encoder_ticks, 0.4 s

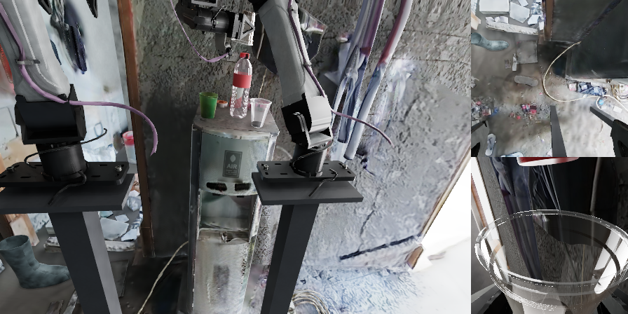R joints 31 122 112 -69 87 -94, 453 -156 304, 52 -86 -4, 85 51 11, 55. L joints 14 76 90 -79 6 10, 276 278 305, 45 0 -89, 3 -100 1, 90. Camera -415 -1 286, 88 -16 -46, -14 -99 7
2395,3439,3322,1262,3041,974,55,2202,2907,3076,1149,2116,2165,90

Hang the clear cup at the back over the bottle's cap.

2379,3471,3377,1232,3045,919,50,2202,2907,3076,1149,2116,2165,90
